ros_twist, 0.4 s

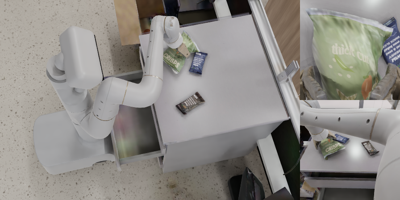R 566 146 33, 32 -6 -95, 47 -86 21, 123. Camera 216 -677 1769, 8 32 -94, 97 -23 0

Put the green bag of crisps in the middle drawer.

twist: {linear: {x: -0.001, y: 0.001, z: -0.001}, angular: {x: -0.01, y: -0.01, z: -0.02}}
gripper: {position: 0.119}
